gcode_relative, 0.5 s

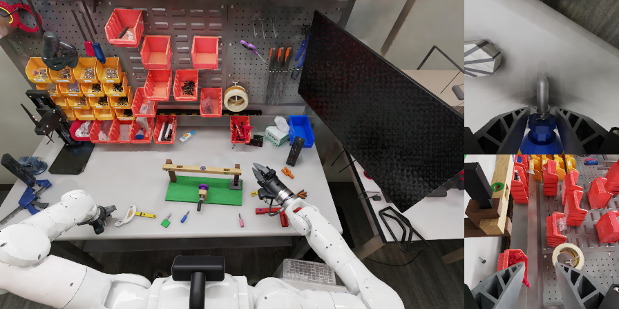R 511 -186 221, 78 62 0, 2 -3 100, 31. L 358 484 17, 27 15 -95, -50 87 0, 24. Camera -81 -61 1046, 62 -2 -78, 0 -100 3

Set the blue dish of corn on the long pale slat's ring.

T1 G91 G1 X0.0 Y0.0 Z0.0 A0.0 B0.0 C0.0 S31.0
T2 G91 G1 X29.6 Y-48.3 Z91.8 A2.1 B-10.5 C-5.3 S0.0
